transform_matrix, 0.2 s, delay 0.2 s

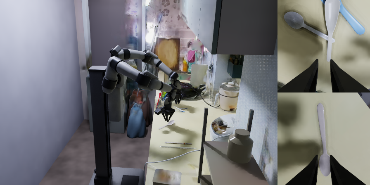R 422 -78 52, 0 0 -100, -65 76 0, 20. L 514 277 48, 1 0 -100, -86 -51 -1, 21. Base. Camera 375 -1774 882, -9 93 -34, 100 10 0
right matrix: -0.763 -0.646 -0.001 0.422 -0.646 0.763 0.004 -0.078 -0.002 0.004 -1.000 0.052; gripper: 0.020
left matrix: 0.507 -0.862 0.005 0.514 -0.862 -0.507 0.003 0.277 0.000 -0.006 -1.000 0.048; gripper: 0.021
base: 0.000 0.000 0.000

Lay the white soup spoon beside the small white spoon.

right matrix: -0.763 -0.646 -0.002 0.421 -0.646 0.763 0.003 -0.078 -0.001 0.004 -1.000 0.052; gripper: 0.021
left matrix: 0.486 -0.874 0.006 0.512 -0.874 -0.486 0.003 0.274 0.000 -0.007 -1.000 0.043; gripper: 0.022
